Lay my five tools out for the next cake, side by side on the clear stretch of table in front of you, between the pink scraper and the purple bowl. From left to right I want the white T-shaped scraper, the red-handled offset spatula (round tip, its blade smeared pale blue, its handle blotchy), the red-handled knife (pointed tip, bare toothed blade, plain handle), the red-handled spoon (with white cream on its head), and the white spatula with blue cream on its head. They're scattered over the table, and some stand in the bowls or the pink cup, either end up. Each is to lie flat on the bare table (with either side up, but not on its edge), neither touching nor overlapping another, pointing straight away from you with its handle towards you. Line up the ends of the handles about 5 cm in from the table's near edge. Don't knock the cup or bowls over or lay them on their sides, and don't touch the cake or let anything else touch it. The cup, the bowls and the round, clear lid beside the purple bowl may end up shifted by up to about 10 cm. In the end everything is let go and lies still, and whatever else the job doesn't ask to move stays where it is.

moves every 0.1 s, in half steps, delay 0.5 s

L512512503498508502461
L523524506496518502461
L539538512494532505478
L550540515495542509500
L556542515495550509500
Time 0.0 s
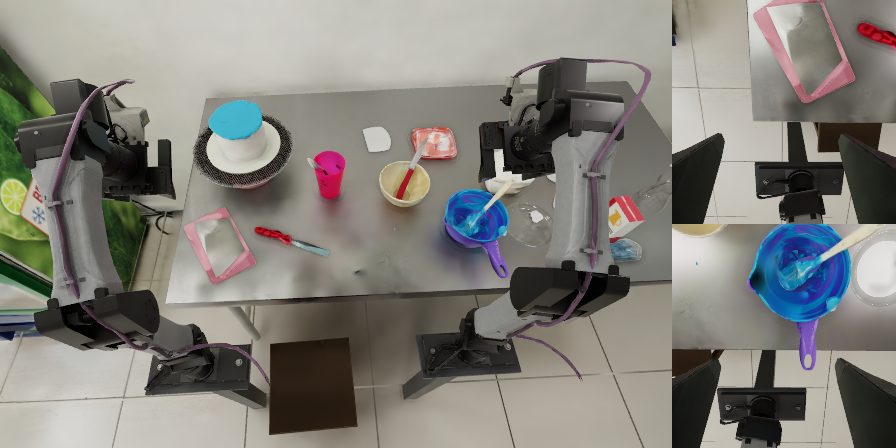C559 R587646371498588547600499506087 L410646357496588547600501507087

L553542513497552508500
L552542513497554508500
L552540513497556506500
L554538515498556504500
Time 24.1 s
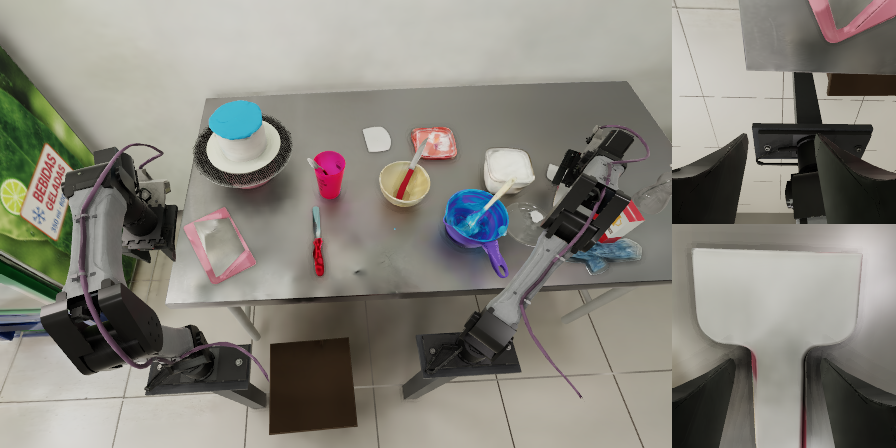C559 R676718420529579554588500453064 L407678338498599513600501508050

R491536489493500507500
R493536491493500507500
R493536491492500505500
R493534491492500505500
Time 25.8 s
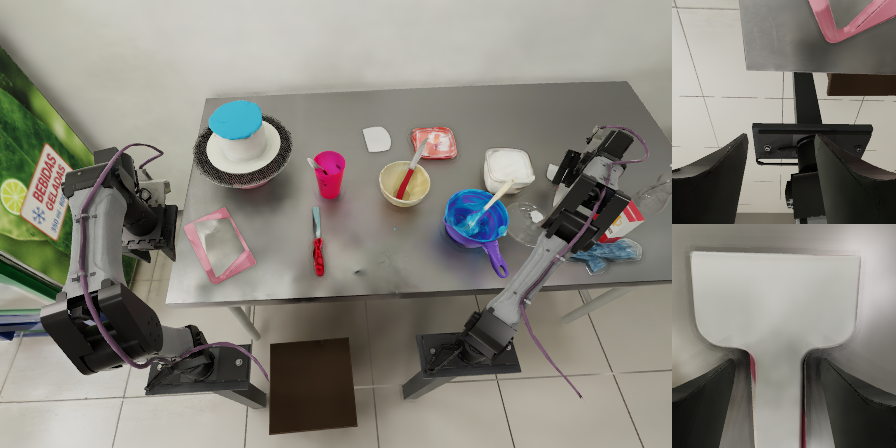C559 R676719420530578555588500452048 L407678338498599513600501508050

R500488500
R500476500
R500454500498502498490
R502430504
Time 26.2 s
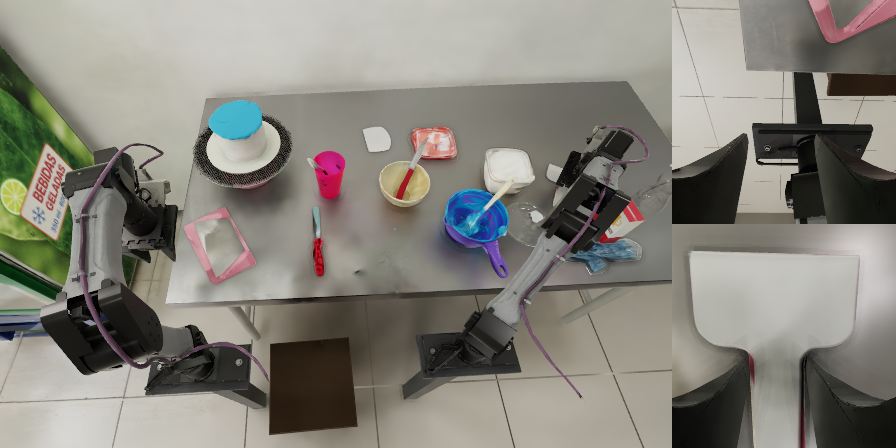C559 R676719420529578555588500453043 L407678338498599513600501508050

R509410511503504490490
R516388523509504485490
R517378529510504483490
R513374529512504481490
R501380526510504481490
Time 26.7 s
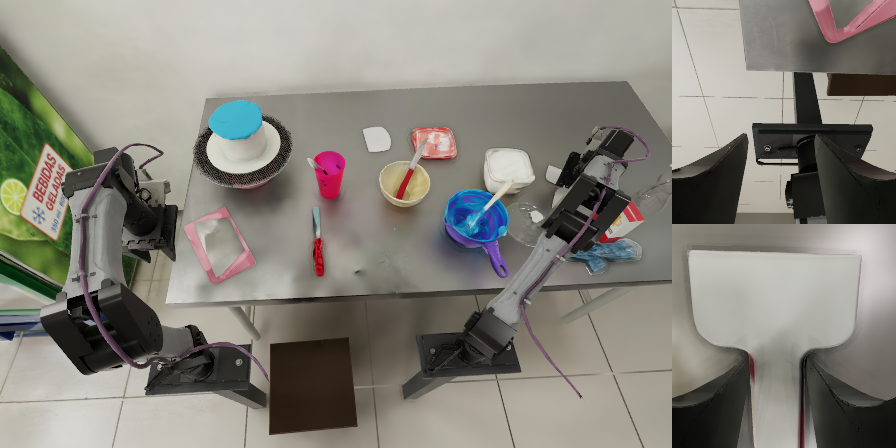C559 R674719417527583550588501452043 L407678338498599513600501508050

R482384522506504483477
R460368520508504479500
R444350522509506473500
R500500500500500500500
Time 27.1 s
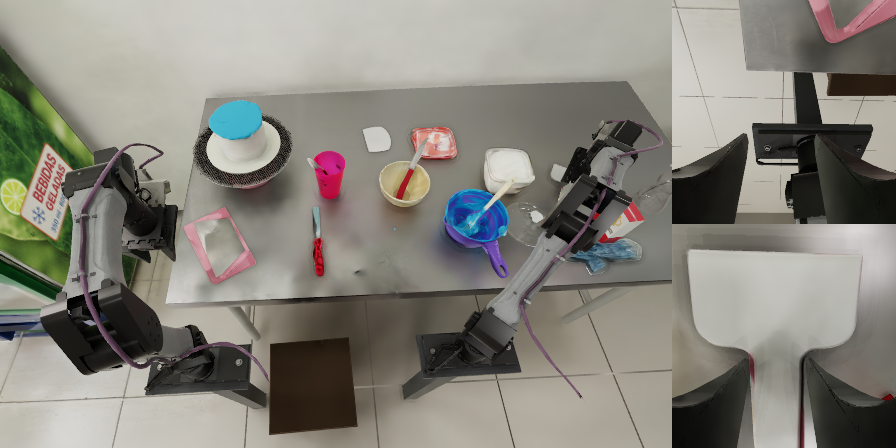C559 R676709416530583547586497450024 L407678338498599513600501508050

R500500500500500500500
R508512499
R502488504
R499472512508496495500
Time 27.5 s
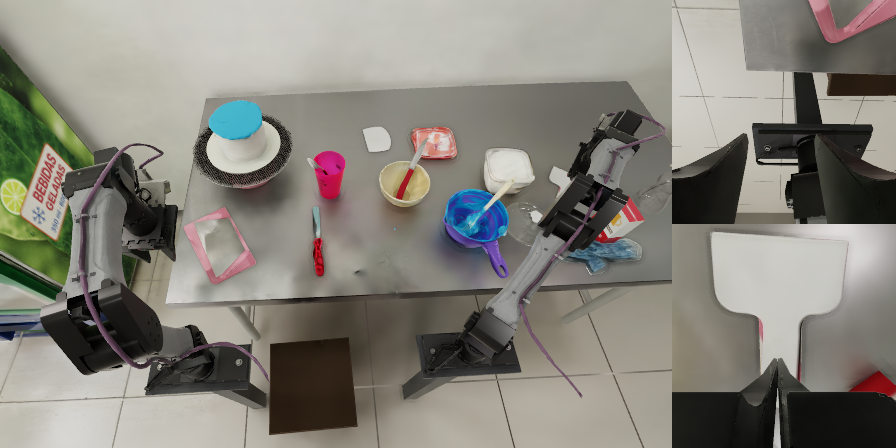C559 R671705415534585540585491448000 L407678338498599513600501508050

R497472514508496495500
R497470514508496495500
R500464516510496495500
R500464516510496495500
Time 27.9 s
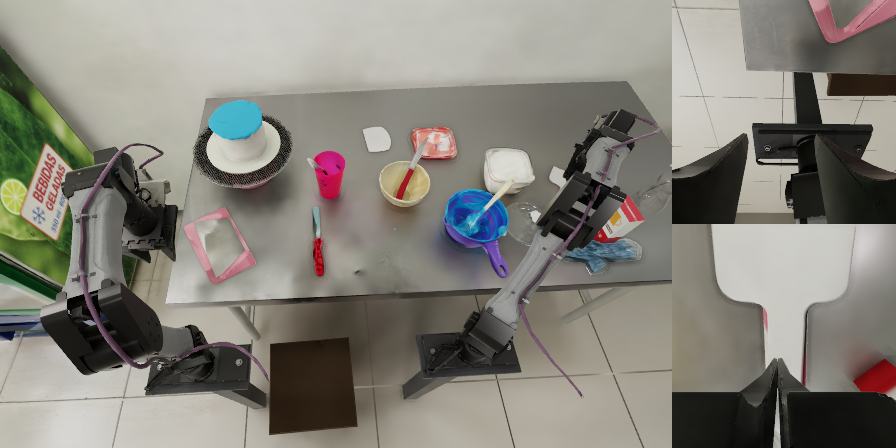C559 R671708413533587537584491447000 L407678338498599513600501508050

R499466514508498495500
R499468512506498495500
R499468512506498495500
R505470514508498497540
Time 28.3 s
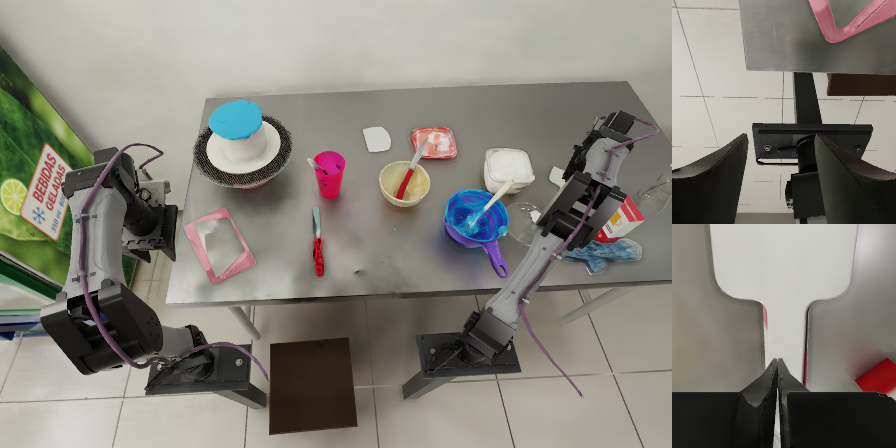C559 R671708413533587537584491447000 L407678338498599513600501508050

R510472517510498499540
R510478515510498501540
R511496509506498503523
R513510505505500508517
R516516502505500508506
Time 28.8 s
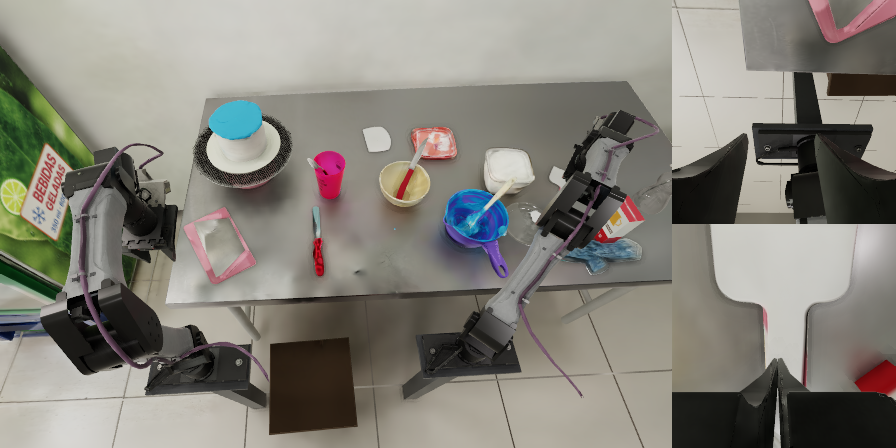C559 R671708414533587538584491447012 L407678338498599513600501508050

R514532501501500510500
R516552494497500512500
R517560492497502512500
R513566489493502513500
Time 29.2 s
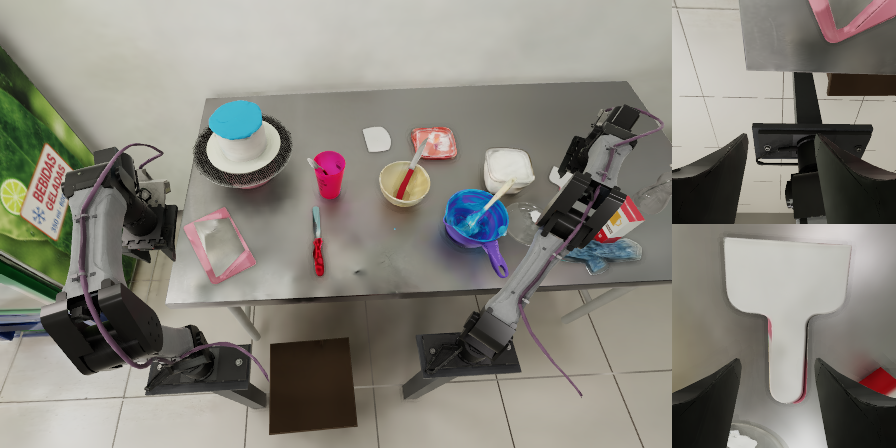C559 R672703417534584543585493448061 L407678338498599513600501508050

R511570489491502513500
R511570491493502513500
R513570489493502513500
R513568487493502513500
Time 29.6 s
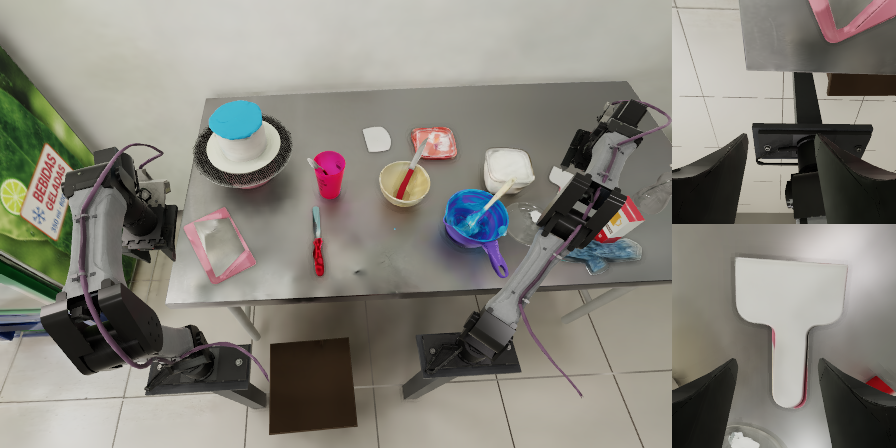C559 R673700419532582547586496449061 L407678338498599513600501508050

R513568487491502511500
R509570487491502511500
R507568487491502511500
R505568485491502511500
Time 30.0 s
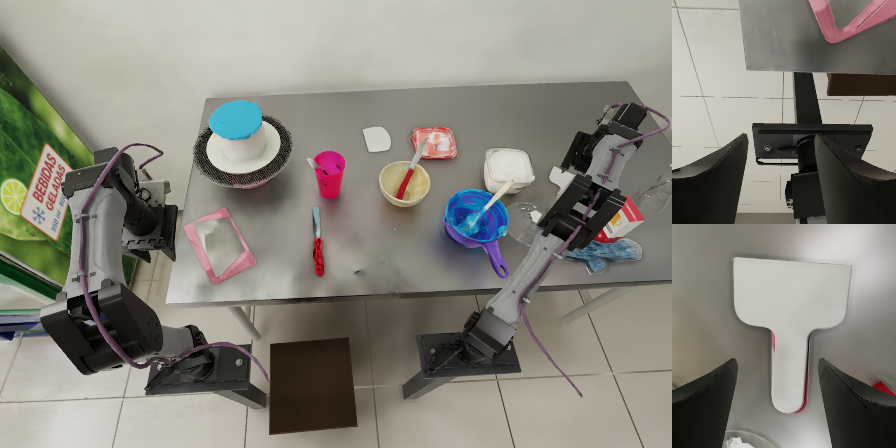C559 R673703419530583547586497449061 L407678338498599513600501508050

R505570485489502511500
R505572485489502511500
R507574485489502511500
R504572483489502511500
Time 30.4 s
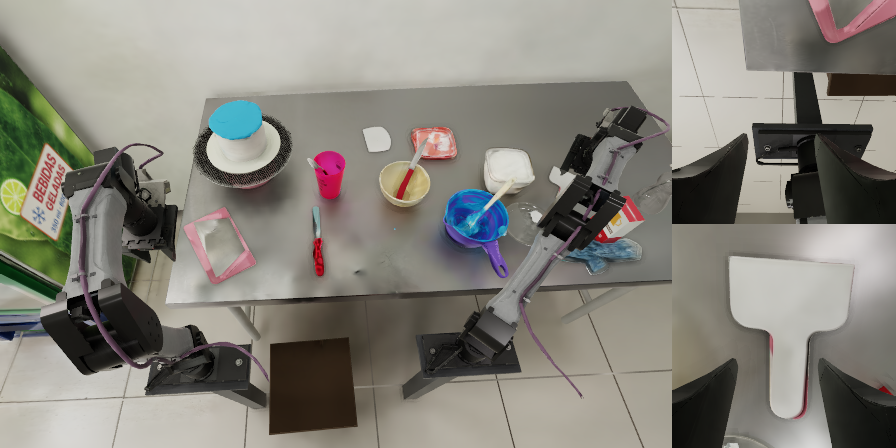C559 R674705419529583547586498449061 L407678338498599513600501508050

R504568483491502511500
R504564483491502509500
R504566483489502511500
R504566483489502511500
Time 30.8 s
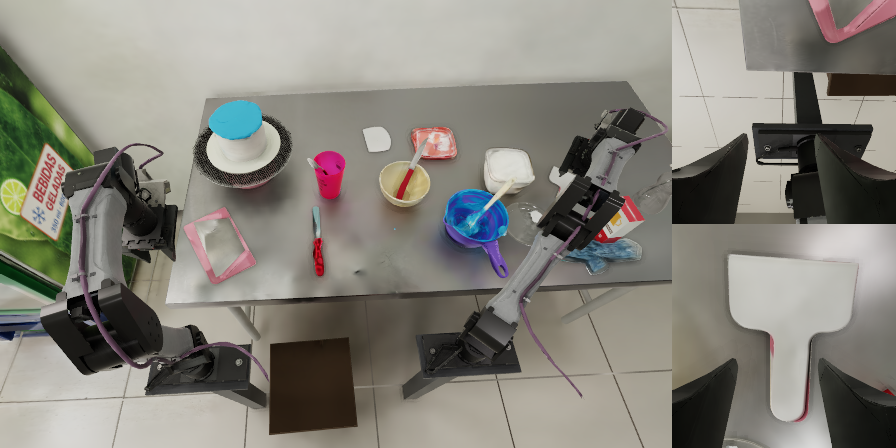C559 R674708419528584546586499449061 L407678338498599513600501508050

R504566483491502509500
R504560483491504509500
R504558483491502509500
R504558482491502509500
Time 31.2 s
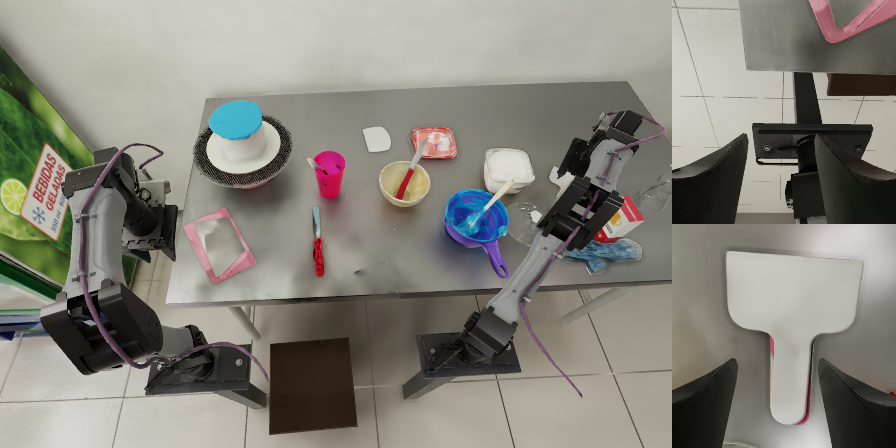C559 R674709419528585546586499449061 L407678338498599513600501508050

R504558482491502509500
R502552482491502509500
R501540486493502507500
R499520494
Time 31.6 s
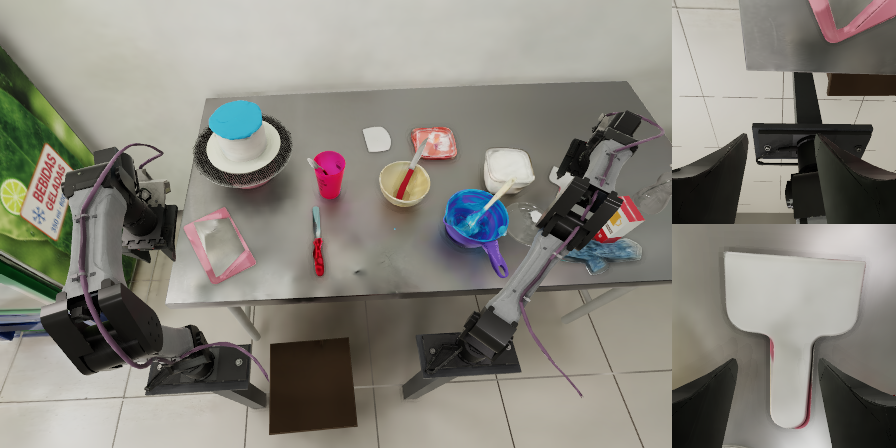C559 R674710419528585545586499449061 L407678338498599513600501508050

hold
R500494502
R500490504
R500492504
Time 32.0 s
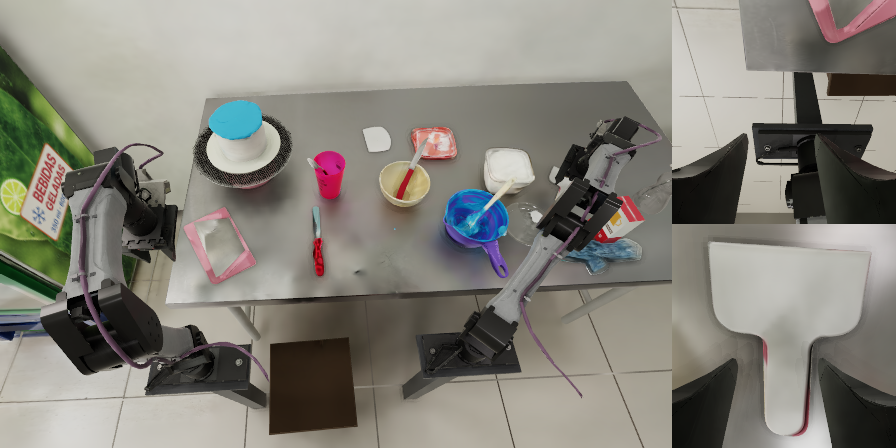C559 R674717417525588541586500448061 L407678338498599513600501508050

R500492504
R500492504
R500492504
R500492504
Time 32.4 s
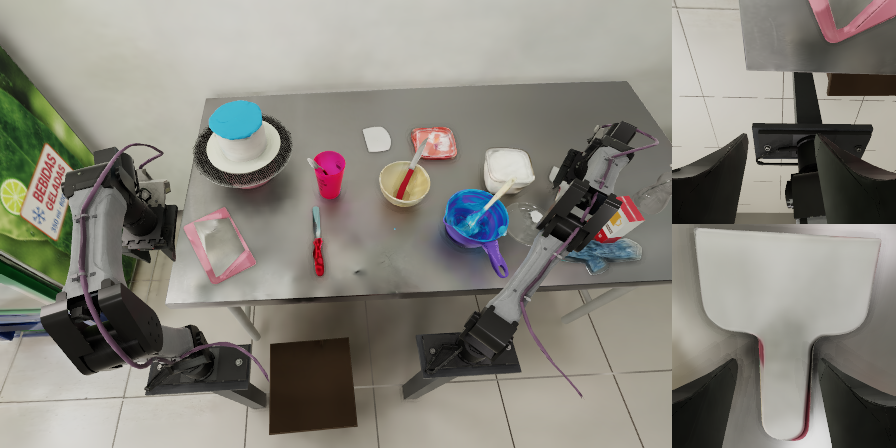C559 R674718416524588541586500448061 L407678338498599513600501508050

R500492504
R500492504
R500492502
R502494502
R502494502
R502494502
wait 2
R498502498
R497506494
R499508492
R497514490
R497514488
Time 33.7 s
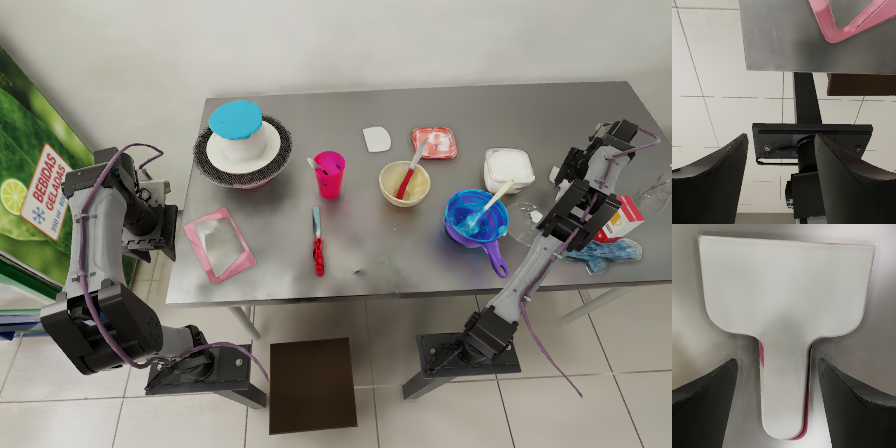C559 R675717417525587541586500448061 L407678338498599513600501508050

R497508488
R497502490
R497506490
R497508490
R497512490
R500500500500500500500
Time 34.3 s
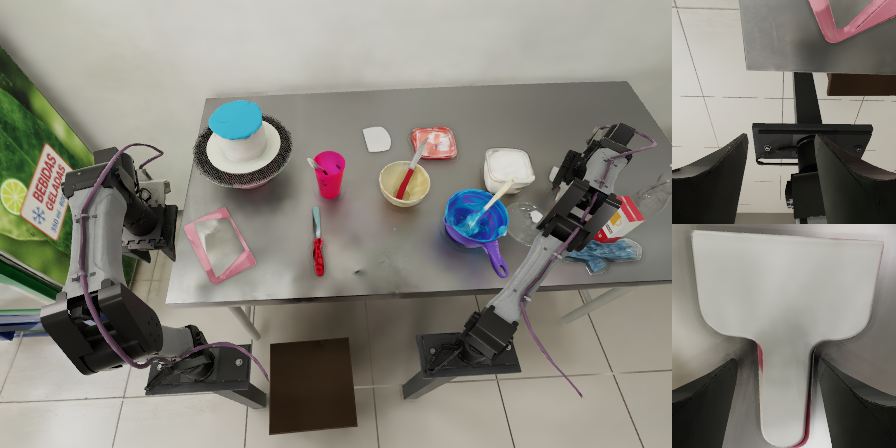C559 R674719417525588541586500448061 L407678338498599513600501508050

hold
hold
hold
R502502498
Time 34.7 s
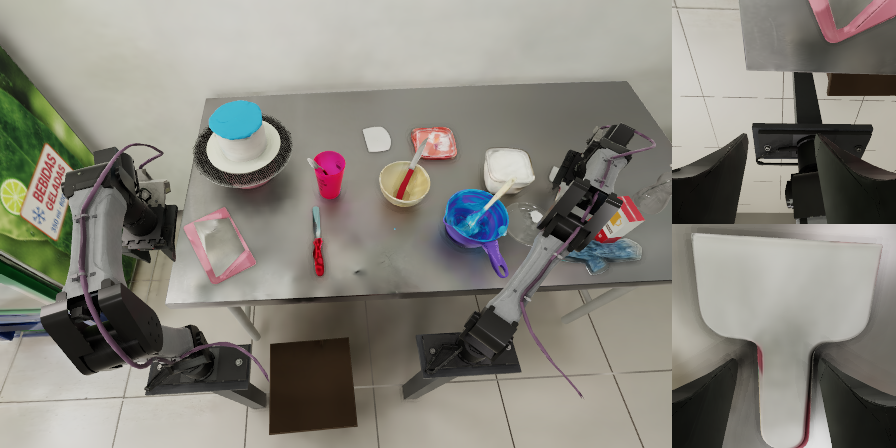C559 R675719417525587542586500448061 L407678338498599513600501508050

R502504496
R501504494
R501504494
R501506494
R501504494
R501504494
R501504494
R501504494
R499504494
R499506494
R499506494
R499504494
R499504494
R499504494
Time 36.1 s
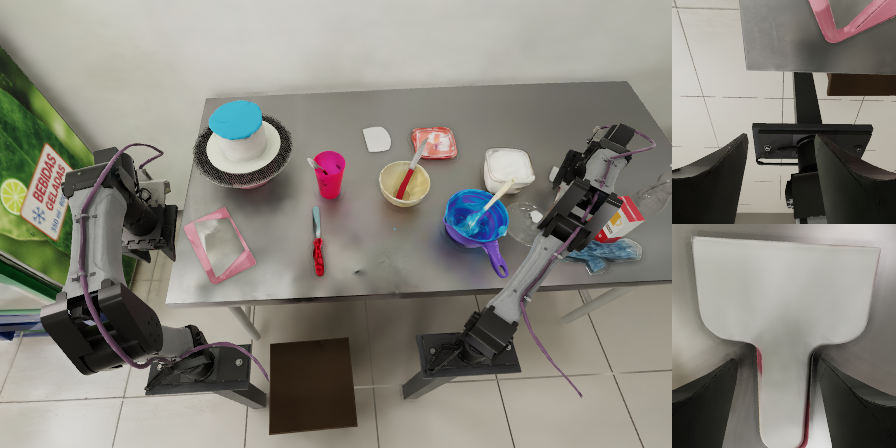C559 R675719417526587543586500449061 L407678338498599513600501508050

R500504496
R500504496
R500504498
R500504498500500500460
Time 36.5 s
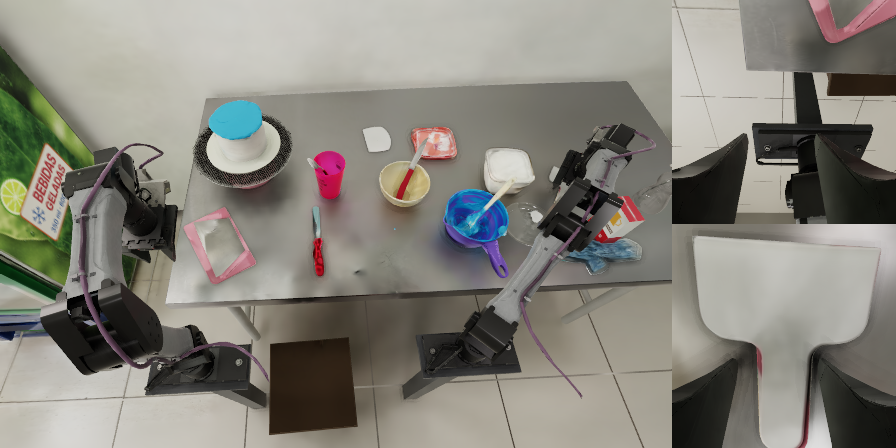C559 R675719417525587543586500449061 L407678338498599513600501508050

R500504498500500500460
R496504500500500500460
R496504502500500500460
R496504502498500500460
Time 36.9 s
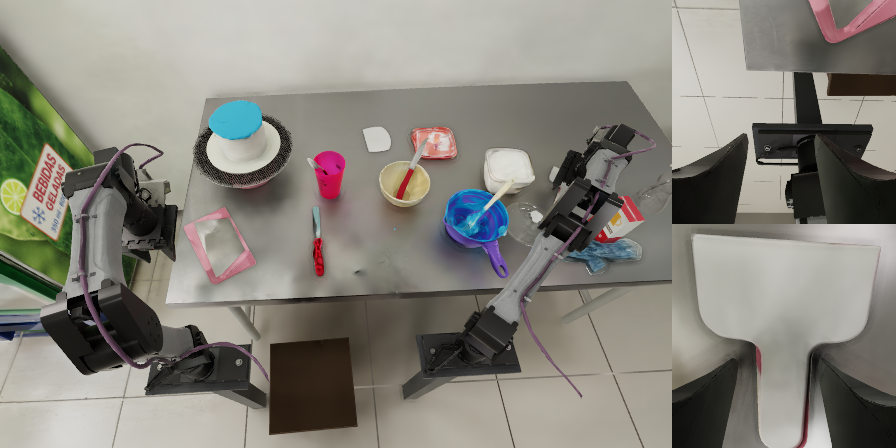C559 R675719417525587543586500449061 L407678338498599513600501508050

R496504502498500500460
R496504502
R498504502
hold
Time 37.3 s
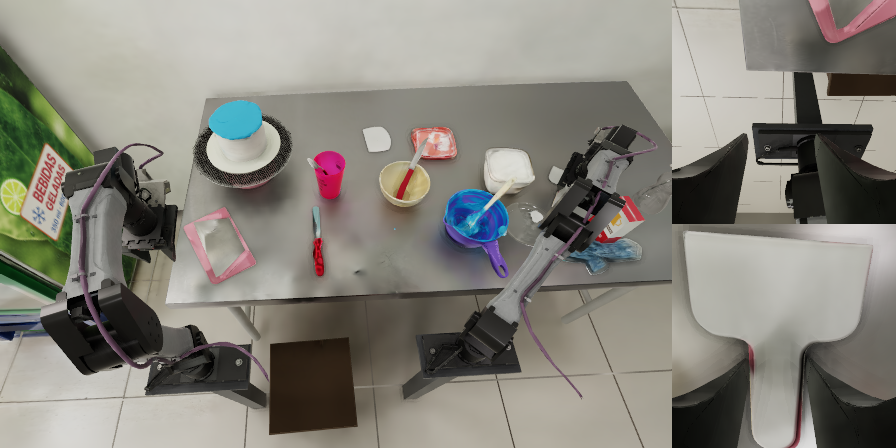C559 R675719416526587543586500449043 L407678338498599513600501508050

hold
R500492502502500500490
R502480504504500498490
R505464506506500495490
R505448508507500493490
R507426509511500491490
R509402511515500488490
R510372515521500484490
R512342519526500479490
R512356517524500482490
R497350514524500482490
R485352513523498484490
R463340512523496484490
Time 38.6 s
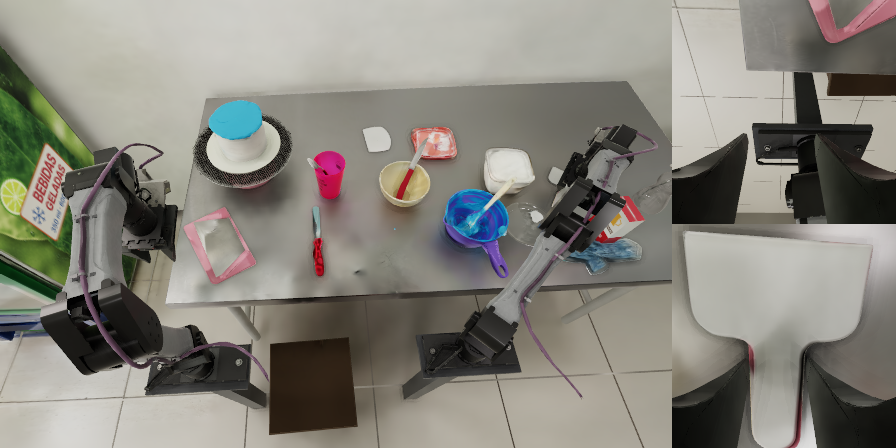C559 R675717416525587543586500449043 L407678338498599513600501508050

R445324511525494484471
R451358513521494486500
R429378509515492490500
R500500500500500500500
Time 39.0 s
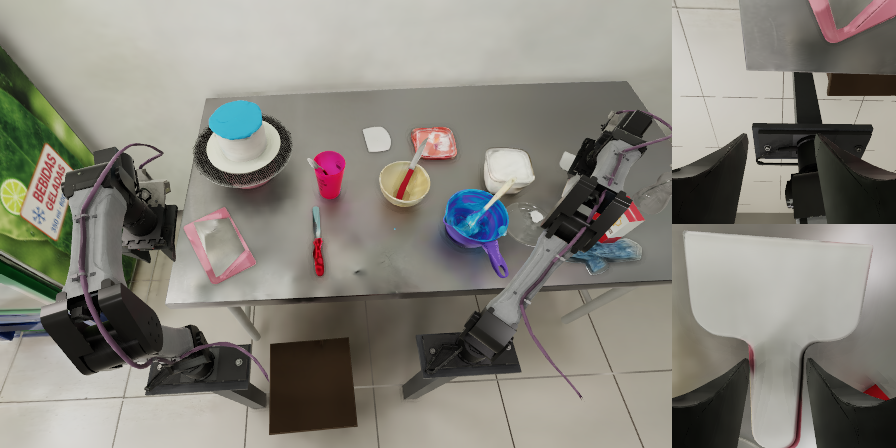C559 R676701417531581549586499448030 L407678338498599513600501508050

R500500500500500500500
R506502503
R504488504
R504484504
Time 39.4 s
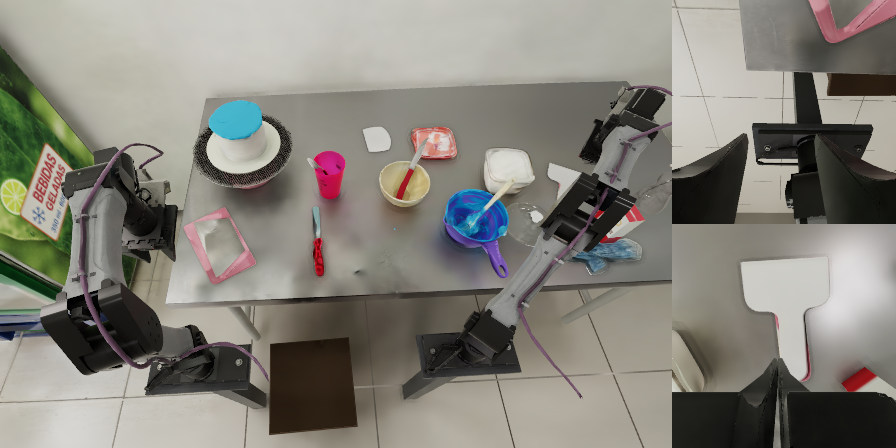C559 R669682418534575557587498451000 L407678338498599513600501508050

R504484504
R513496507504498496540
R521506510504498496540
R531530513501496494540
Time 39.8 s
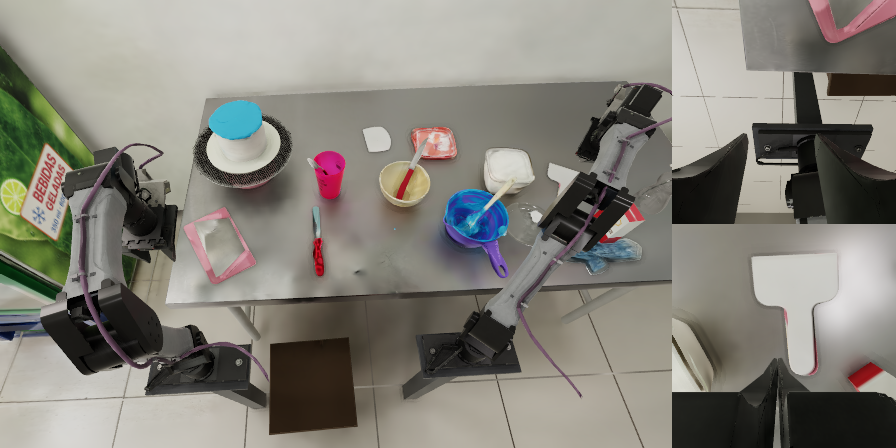C559 R667684418532577555587498451000 L407678338498599513600501508050

R544554514501494494523
R545574512498492496518
R537582506494490499506
R524574504494490501500
R515562507496490500500
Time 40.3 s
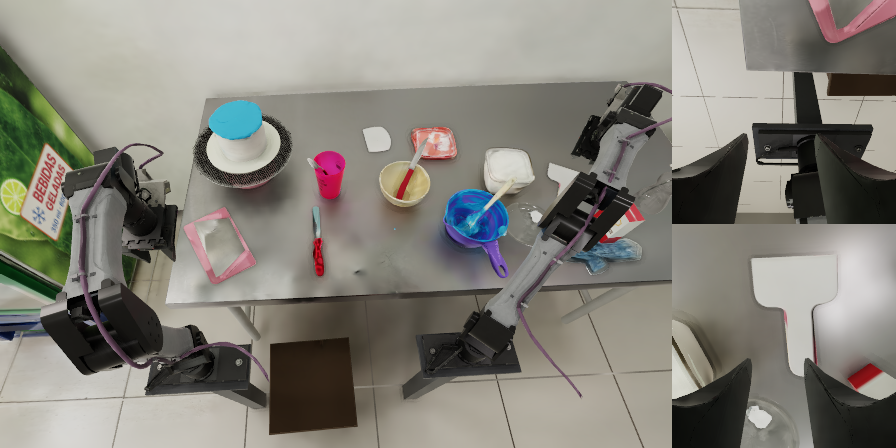C559 R669684419533576556587498451044 L407678338498599513600501508050

R511550505496492502500
R509548505496492502500
R511546505498492502500
R511534505500494502500
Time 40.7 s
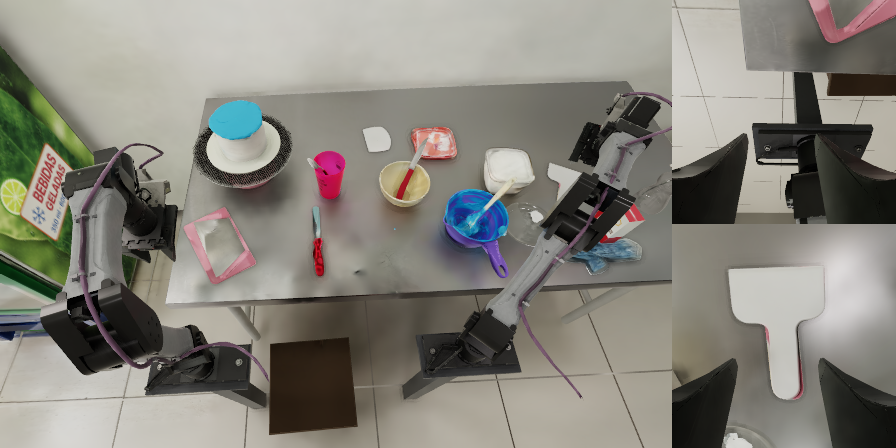C559 R675695420534576555588495453061 L407678338498599513600501508050

R509526505500494500500
R507526505
R507530505500494502500
R506532503500494502500
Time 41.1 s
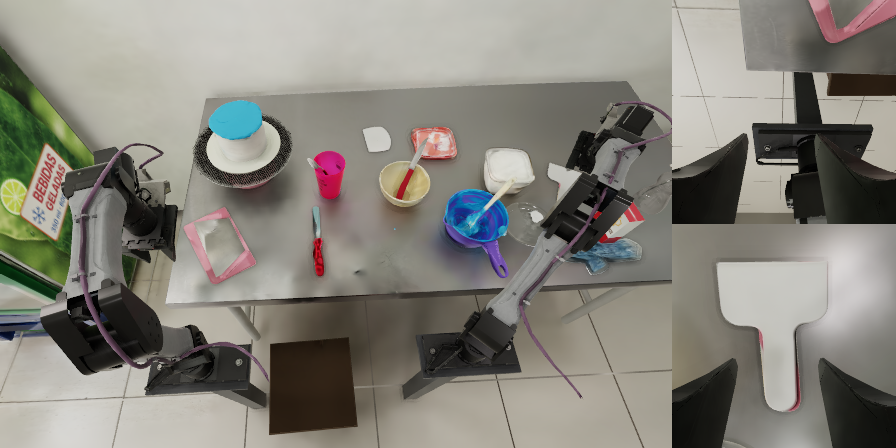C559 R676702420532578554589495454061 L407678338498599513600501508050

R504530504
R504524504
R502522502
R500522502
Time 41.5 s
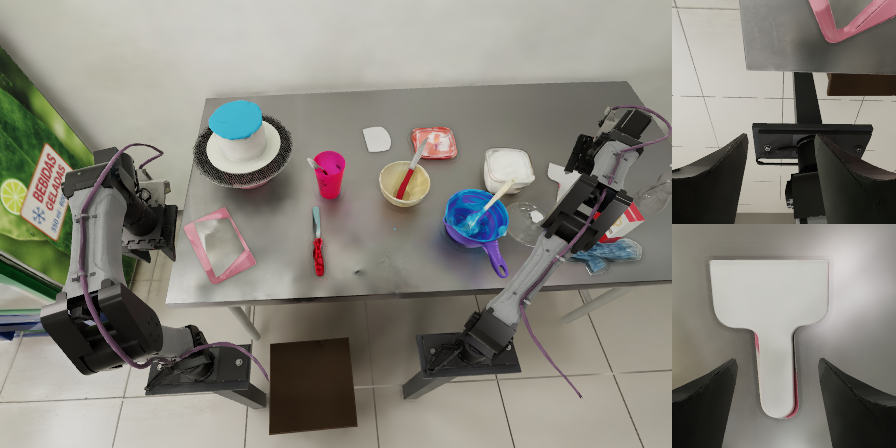C559 R677704420532578554589494455061 L407678338498599513600501508050

R500522502
R500522502
R500520500
R500514500
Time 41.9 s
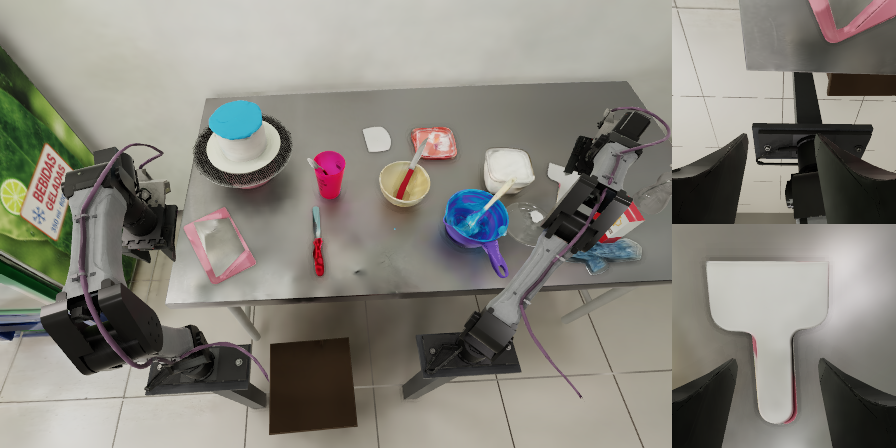C559 R678705420532578554589494455061 L407678338498599513600501508050

R500504500
hold
R500496502
R500496500
R500496500
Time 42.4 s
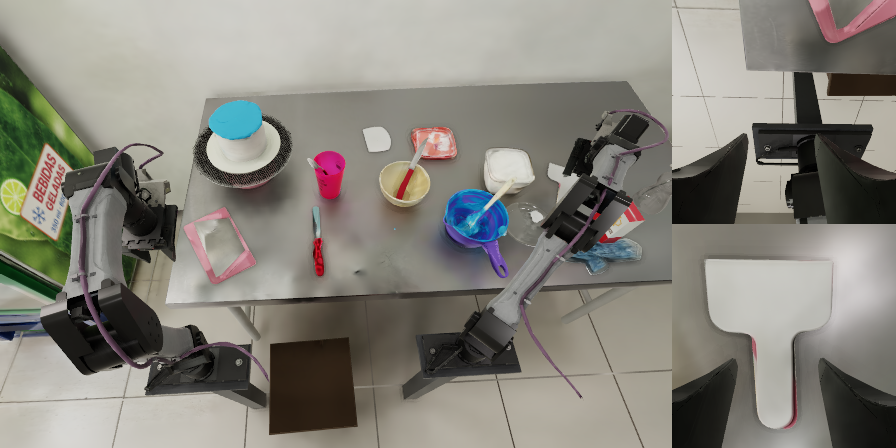C559 R678708420530578554590495457061 L407678338498599513600501508050

hold
R500494500
R500494500
R500494500
R500494500
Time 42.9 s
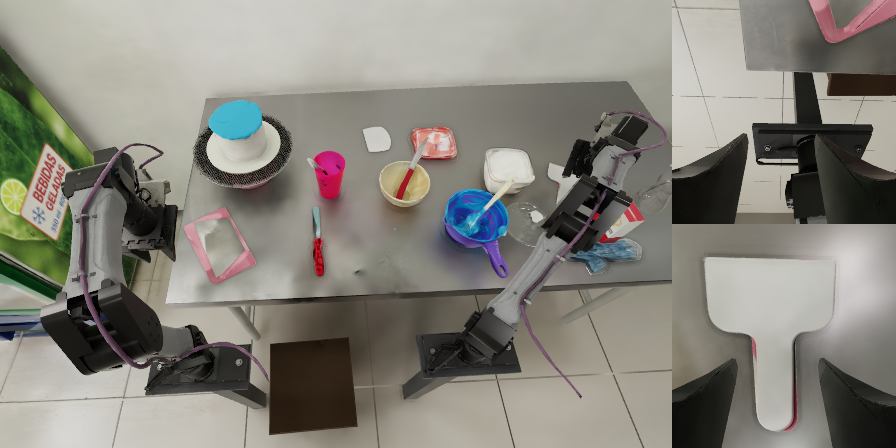C559 R678708420530578554590495457061 L407678338498599513600501508050

R500494500
R500494500
R502494502
R502494502
R500494502
R502494502
R502494502
R502494502
R500500500498500500500
R500506498
R498508496496500502500
R495514494
R495518494494500503500
R495524492494498503500
R495528492494498505500
R493534491492498505500
R493538491493498507500
R493544489491500507500
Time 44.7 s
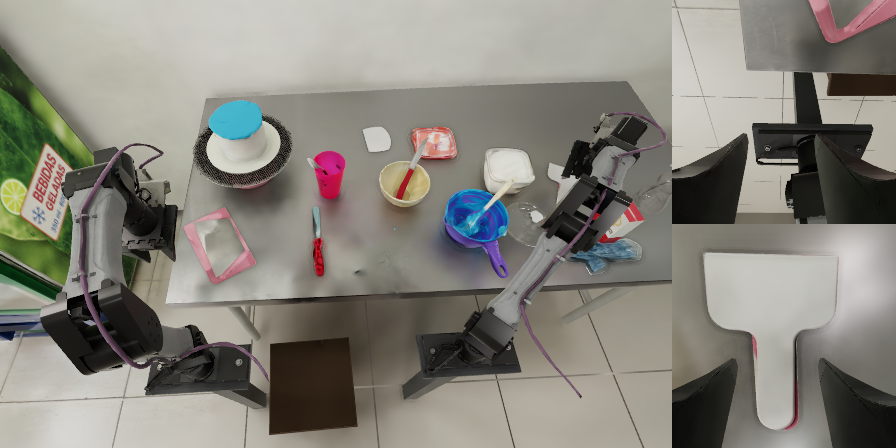C559 R677709420529579554590496457061 L407678338498599513600501508050

R491550489491500507500
R491548489491500507500
R491552489491500509500
R491554489491500509500
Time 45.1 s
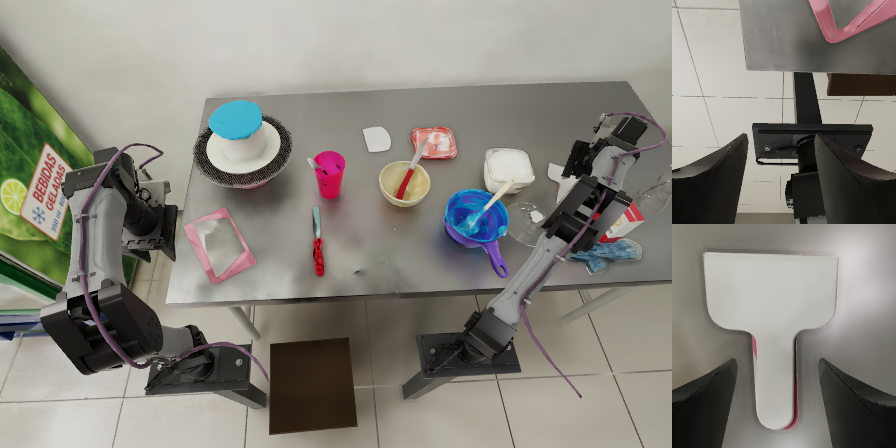C559 R677709420529579554591495458061 L407678338498599513600501508050

R491556489489500509500
R491554489489500507500
R493548489491500507500
R493540491493500507500
R493538491492500505500
